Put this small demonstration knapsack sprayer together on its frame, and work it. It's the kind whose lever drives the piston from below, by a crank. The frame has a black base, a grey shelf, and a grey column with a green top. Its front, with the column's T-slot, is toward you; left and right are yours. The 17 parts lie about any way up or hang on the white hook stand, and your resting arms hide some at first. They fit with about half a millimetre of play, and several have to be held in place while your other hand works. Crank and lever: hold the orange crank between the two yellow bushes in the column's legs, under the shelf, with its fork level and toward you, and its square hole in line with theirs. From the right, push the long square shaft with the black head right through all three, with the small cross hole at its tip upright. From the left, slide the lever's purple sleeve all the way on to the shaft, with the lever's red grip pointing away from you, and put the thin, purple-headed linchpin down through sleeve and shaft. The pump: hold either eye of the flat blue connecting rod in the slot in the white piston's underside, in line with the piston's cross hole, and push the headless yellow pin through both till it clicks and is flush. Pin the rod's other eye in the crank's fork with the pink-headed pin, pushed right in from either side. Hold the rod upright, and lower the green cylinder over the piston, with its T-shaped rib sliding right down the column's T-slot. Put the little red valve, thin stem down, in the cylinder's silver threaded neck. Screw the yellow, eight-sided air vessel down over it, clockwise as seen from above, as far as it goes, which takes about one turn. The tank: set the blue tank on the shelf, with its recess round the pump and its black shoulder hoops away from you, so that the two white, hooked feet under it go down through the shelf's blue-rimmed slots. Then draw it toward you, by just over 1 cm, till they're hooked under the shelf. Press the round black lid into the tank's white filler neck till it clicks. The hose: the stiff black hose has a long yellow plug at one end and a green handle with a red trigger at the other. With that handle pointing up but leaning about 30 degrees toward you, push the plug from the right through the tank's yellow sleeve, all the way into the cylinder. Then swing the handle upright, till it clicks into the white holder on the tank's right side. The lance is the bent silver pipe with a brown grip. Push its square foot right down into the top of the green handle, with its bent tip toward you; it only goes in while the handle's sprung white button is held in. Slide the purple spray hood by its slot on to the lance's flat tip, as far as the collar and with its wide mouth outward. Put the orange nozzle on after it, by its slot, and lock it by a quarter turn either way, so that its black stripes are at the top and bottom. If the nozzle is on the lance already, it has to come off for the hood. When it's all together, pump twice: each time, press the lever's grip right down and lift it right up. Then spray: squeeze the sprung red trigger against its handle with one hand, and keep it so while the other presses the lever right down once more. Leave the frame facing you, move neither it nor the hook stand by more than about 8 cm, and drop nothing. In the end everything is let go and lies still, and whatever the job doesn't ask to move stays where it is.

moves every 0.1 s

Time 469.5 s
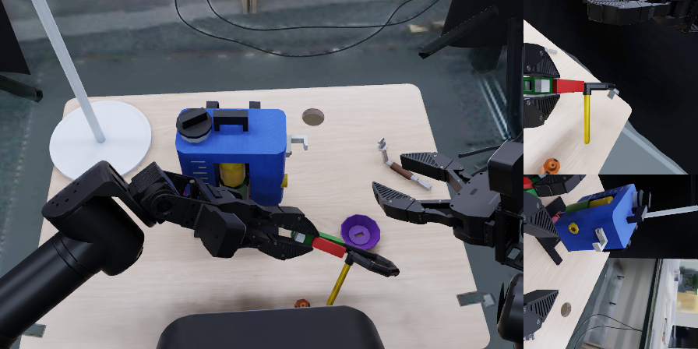C557 R548667357435543562569501572064e585686252 L519683339584554507461569439020e403666283

Re507498498 L477466494522508510490
R502500500 L477472494522508510490
L477475494522508510490
R484506491503494494470 L477480494522508510490
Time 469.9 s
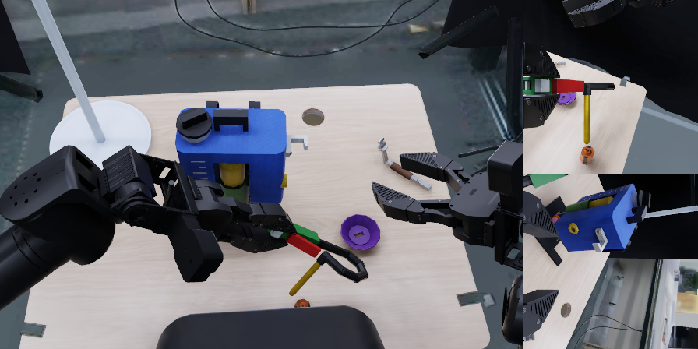C557 R548667357435543562569501572064e586686252 L511675336577562515446576463020e395659284

R467512482506488488470 L477483494522508510490
R456517475505485485476 L477488493522508511490
R456518474505485485491 L477491493522508511490
R455516474506484486500 L477493493521508511490
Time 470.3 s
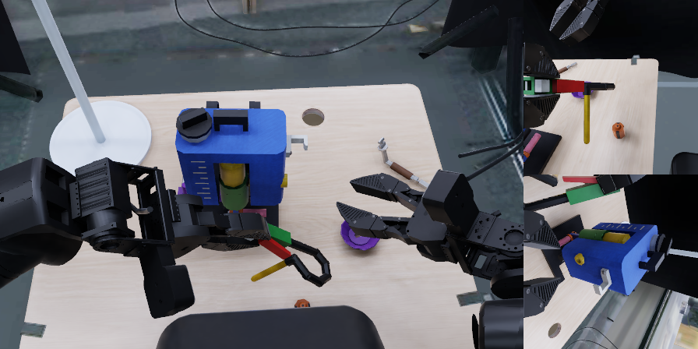C557 R534672349433550555554482582036e593683246 L501671334569567527432573493020e388652281

R456517474505484486500 L477495494521508510490
R456517474505485486500 L477496494521508510490
R455516474506484486500 L476497493521508511490
R455516474506484486500 L477497492521508511490
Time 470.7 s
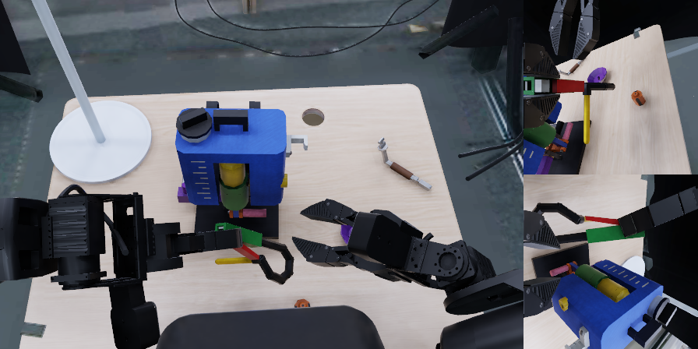C557 R515680339434561545529465589036e603677251 L490670331561567542421556524020e380644274

R456515475506484485500 L477498492521508511490e483485476
R473508484504490491500 L487499494512505506490
R489501494502496497500 L497499496503502501490
hold
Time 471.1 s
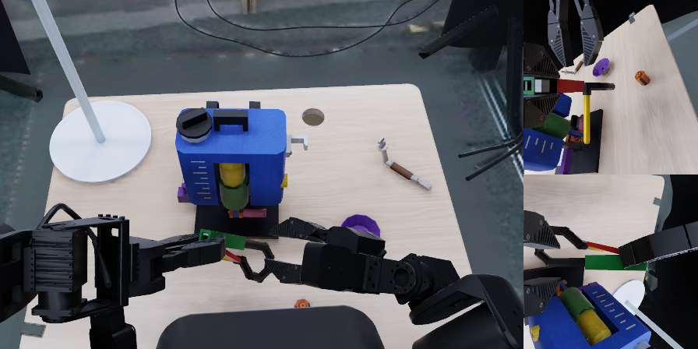C557 R506683333436566540515459590036e606673262 L485670329559565548419546536020e376641268

hold
hold
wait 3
R494505503
R489510505
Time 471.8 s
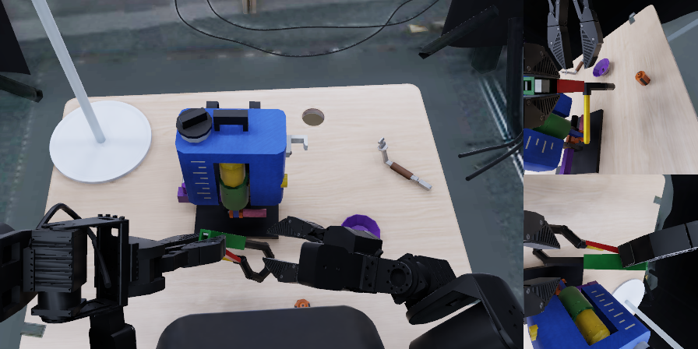C557 R505683334436565541515458590036e606674263 L486670329559565548419546536020e376641268

R489511504
R491508504499500501500
R493507504
R493507504
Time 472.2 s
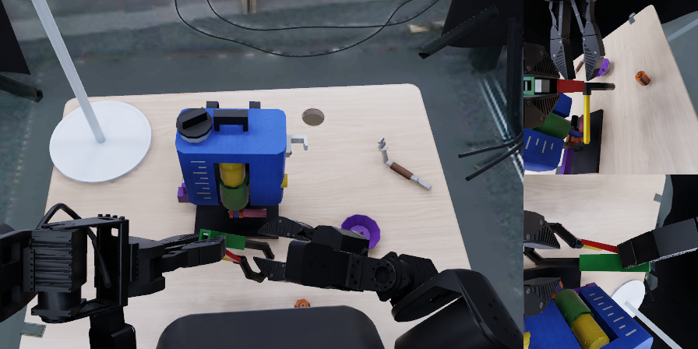C557 R501686336436565541515459590036e603675264 L486670329559565548419546536020e376641268

R495505502
R496504502
R496504503
R495505504e491506499
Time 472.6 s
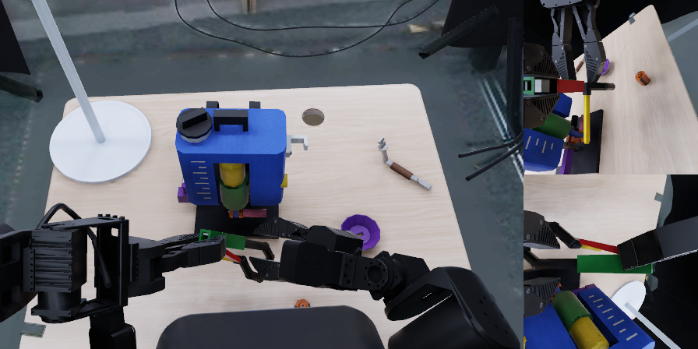C557 R500688337436565541515459590036e601676264 L486670329559565548419546536020e376641268

R494505504e491506499
R495505500499500500464
R498502499499500500464
R500500500500500500474
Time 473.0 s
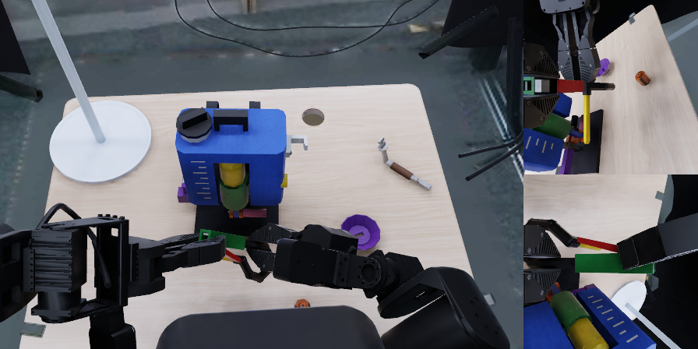C557 R498690338436565540515459590013e600677264 L486670329559565548419546536020e376641268

R499500500500500500487
R499500500500500500487
R499500500500500500487
hold
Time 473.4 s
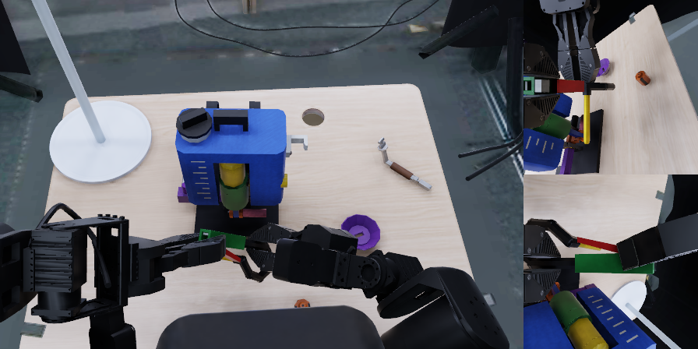C557 R498690338436566541515459590013e599677265 L485670329559565548419546536020e376641268

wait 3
L500500500500500500514
L500500500500500500514
L500500500500500500513
L500500500500500500506
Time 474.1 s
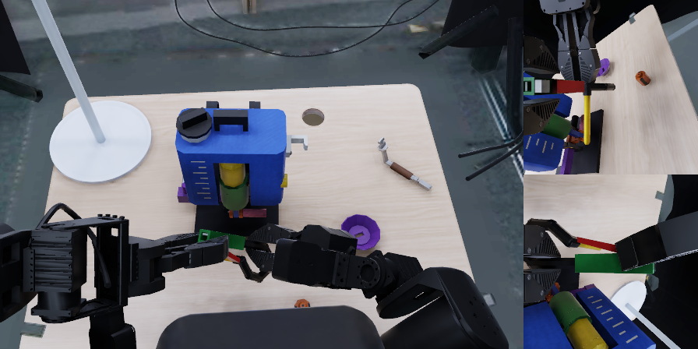C557 R498690337436566540515459590013e599677265 L486670329559565548419546536032e376641268

hold
hold
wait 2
L492491493
L483482486
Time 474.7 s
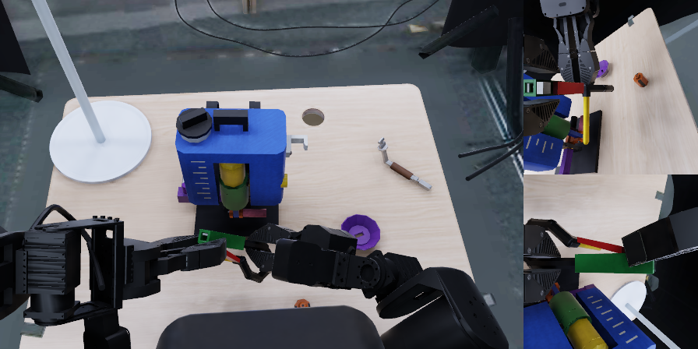C557 R498690337436566540515459590013e600677264 L484667327559565547420547536033e375639266

L487480491496496496500
L496482496492492491500
R521500507502494506490 L507489502488490488500
R541499514504489512490 L514496506486489486500
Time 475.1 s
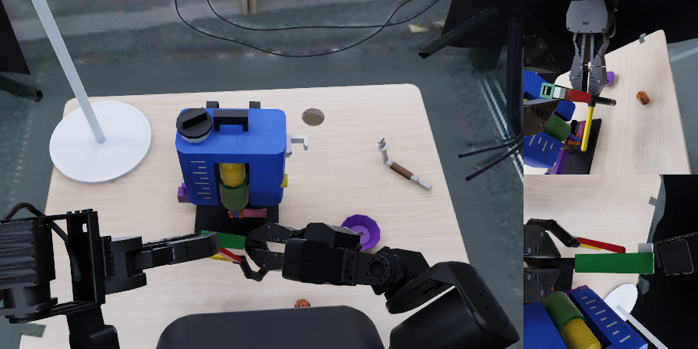C557 R498688337432563538512459590013e601677261 L483661325562563546423559524033e372633261

R562503522504490514490e530482441 L518500509485489485500
R570506525504490515490e520485462 L518501507485489485500
R570506524504489515490e511491485 L517500507485489485500
R569505525504489515490 L518500506485489485500
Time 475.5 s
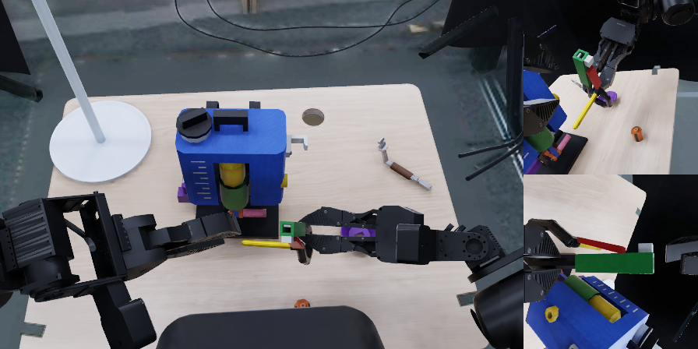C557 R521688345412541524503455589013e609672248 L491659330569557545439579495033e375640264

R564504528504490514490 L518500506485489485500
R556502530505491513490 L518500505484490485500
R537502540503493510490 L516501506484490485500
R523503550502496507490 L515502507485489485500
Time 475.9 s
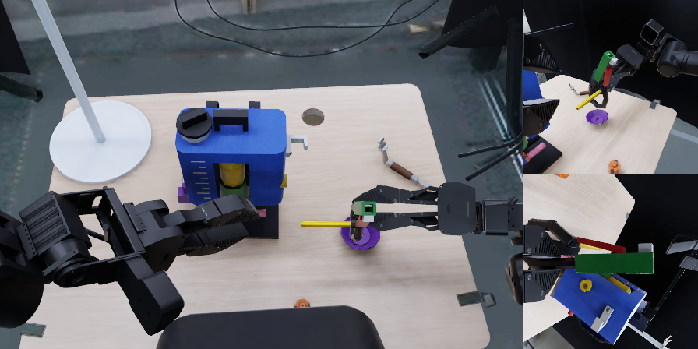C557 R540690357404526514499451587013e605673264 L497658333574550545460586469033e378648266

R506499554502498504490 L513504506485489486500e512525499
R497499555 L512505504485489485500e512525497
R486499538 L508505505485489485500
R480500522 L506508505485489485500
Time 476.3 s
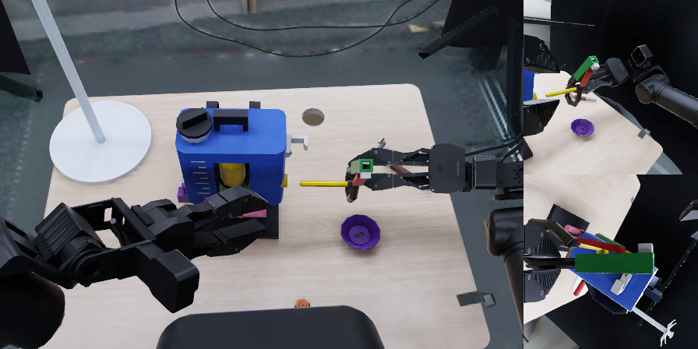C557 R538690374404523513500449586013e595672283 L501659336577543548486584447033e383657265

R486502508 L503509507485489485500
R494501502 L502511506484489485500
L499512507485489485500
Re506496501 L497514506485489485500
